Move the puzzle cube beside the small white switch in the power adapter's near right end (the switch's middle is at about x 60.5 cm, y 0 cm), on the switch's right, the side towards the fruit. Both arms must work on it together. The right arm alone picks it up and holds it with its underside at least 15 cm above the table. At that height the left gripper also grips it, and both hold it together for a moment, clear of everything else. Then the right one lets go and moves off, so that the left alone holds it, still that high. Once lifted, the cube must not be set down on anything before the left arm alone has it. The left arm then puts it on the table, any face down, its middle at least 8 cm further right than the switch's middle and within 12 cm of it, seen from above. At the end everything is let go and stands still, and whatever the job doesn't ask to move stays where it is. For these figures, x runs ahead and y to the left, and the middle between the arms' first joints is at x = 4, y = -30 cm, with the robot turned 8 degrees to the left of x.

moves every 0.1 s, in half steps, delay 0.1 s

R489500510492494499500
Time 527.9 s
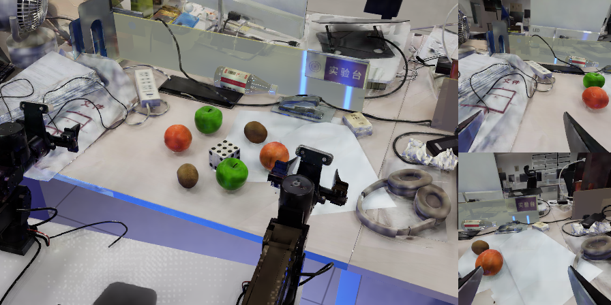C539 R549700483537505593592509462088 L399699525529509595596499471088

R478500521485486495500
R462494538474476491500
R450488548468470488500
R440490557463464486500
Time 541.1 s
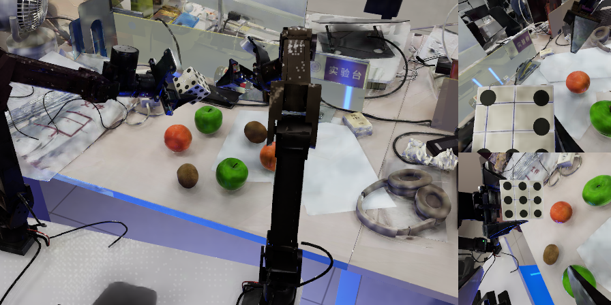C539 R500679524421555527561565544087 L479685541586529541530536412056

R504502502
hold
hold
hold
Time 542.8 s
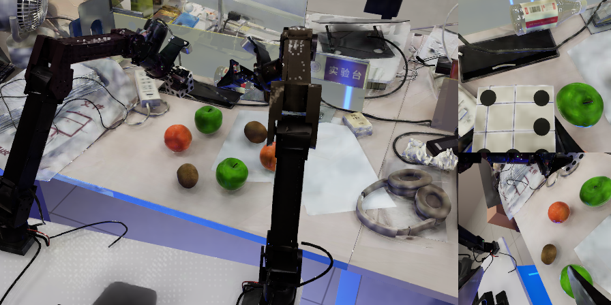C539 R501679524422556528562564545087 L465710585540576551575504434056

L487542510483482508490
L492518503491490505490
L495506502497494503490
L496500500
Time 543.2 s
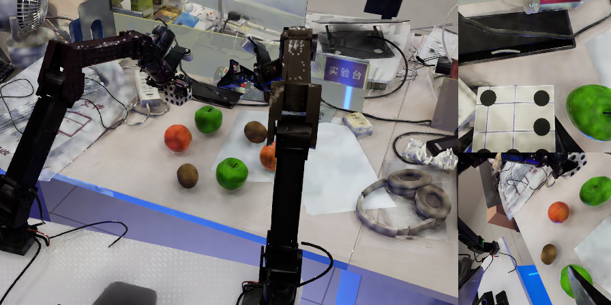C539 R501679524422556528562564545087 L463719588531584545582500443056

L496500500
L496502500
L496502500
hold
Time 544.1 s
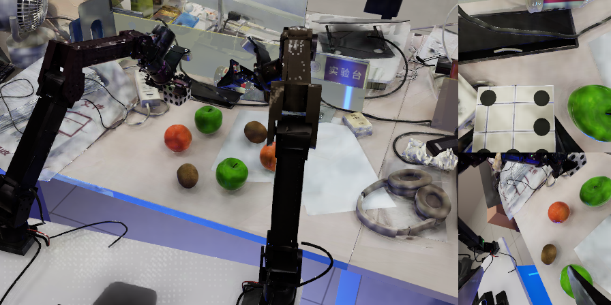C539 R501679524422556528562564545087 L463719588530584545583501444056

L480542496
L484542502504500500490
L493536506
L499532506
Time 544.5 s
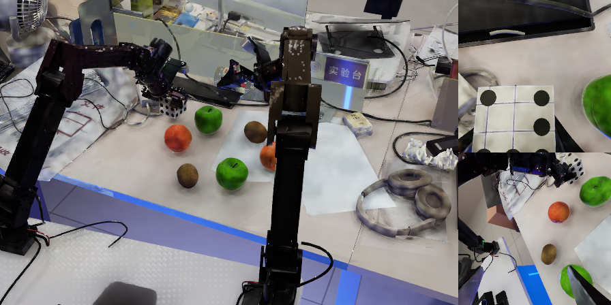C539 R501679524422556528562564545087 L459728586528586544584501445056

L502522505
L502520505
L499516502
L499510502
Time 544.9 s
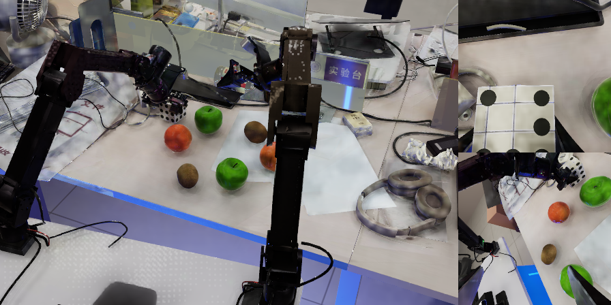C539 R501679524422556528562564545087 L459733587528585545584501445056

L499506502
hold
hold
hold
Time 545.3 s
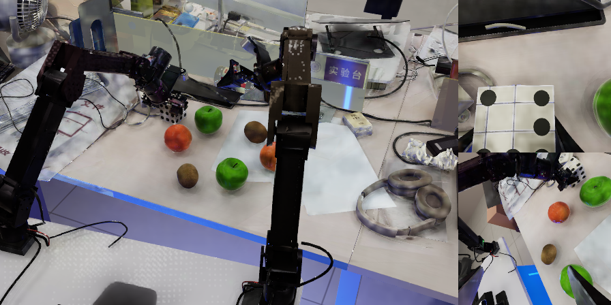C539 R501679524422556528562564545087 L459734587528584545584501445056

L500502500500502500516
L500500500500500500516
L499496497500500500514
L496492494
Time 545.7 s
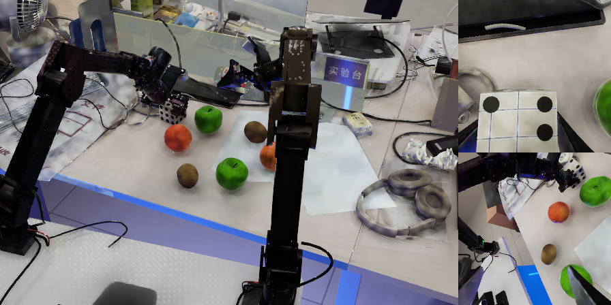C539 R501679524422556528562564545087 L459734587529584546583501445070

L491470485
L487444479
L482414472500500500517
L478402466500500500517
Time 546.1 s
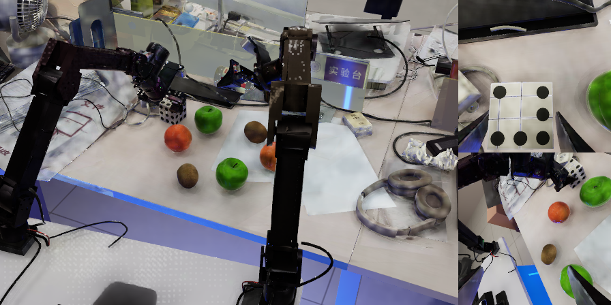C539 R501679524422556528562564545087 L458728585529584546583501445074

L478414466497500501510
L482430470
L487456479
L491468485
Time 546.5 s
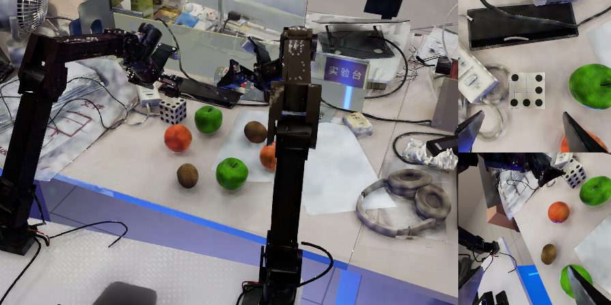C539 R501679524422556528562564545087 L455713580529584546583501445087

L495482491
L497490492
L498492495
L498492495
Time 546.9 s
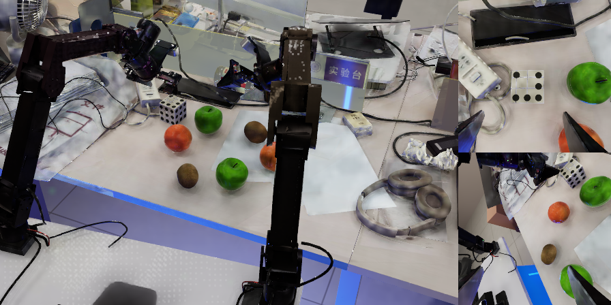C539 R501679524422556528562564545087 L454711580529584546583501445087

L497492497
L497492497
L499494497
hold
hold
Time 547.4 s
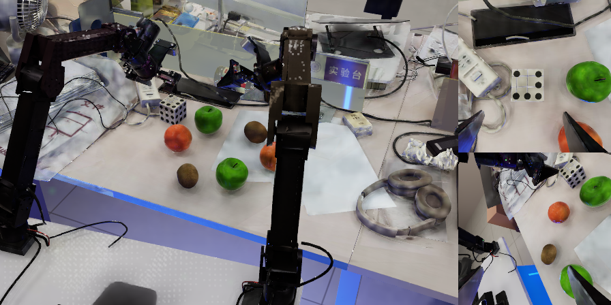C539 R501679524422556528562564545087 L454710579529584545583501445087

hold
hold
hold
hold
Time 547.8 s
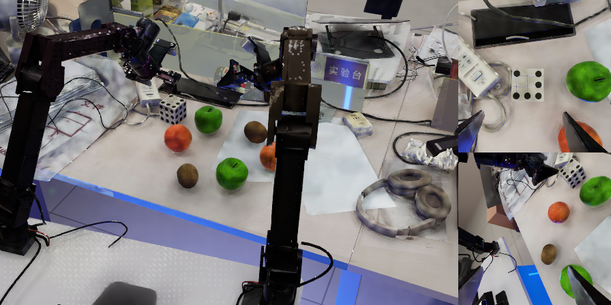C539 R501679524422556528562564545087 L454710579529584545583501445087

hold
hold
hold
hold
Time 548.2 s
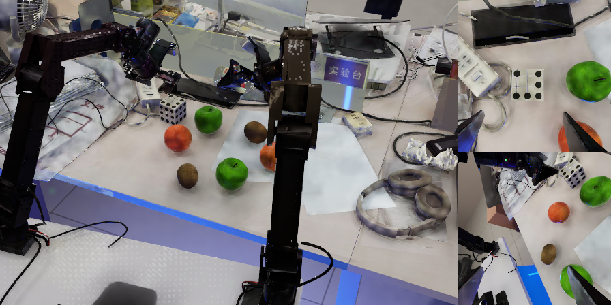C539 R501679524422556528562564545087 L454710579529584545583501445087

hold
hold
hold
hold
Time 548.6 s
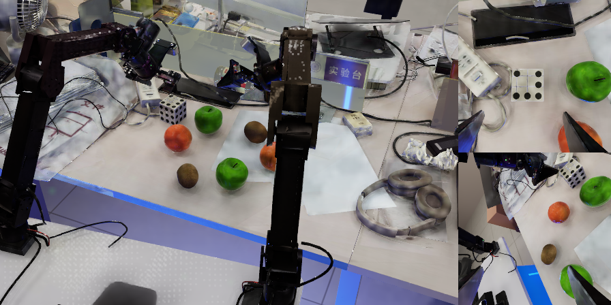C539 R501679524422556528562564545087 L454710579529584545583501445087

done
